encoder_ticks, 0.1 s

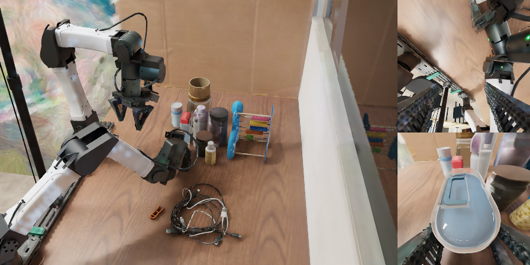R joints 49 148 96 25 -38 -18, 333 286 35, 0 93 -37, 100 0 0, 56. L joints -7 79 79 -90 14 -68, 205 182 230, -5 -22 -97, 86 -51 7, 75. Camera 579 -765 914, -13 80 -59, 99 17 0
2609,3729,3137,2334,1611,1848,56,1965,2949,2948,1020,2202,1279,75

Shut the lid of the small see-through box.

2621,3764,3171,2321,1636,1854,51,1965,2949,2948,1020,2202,1278,76
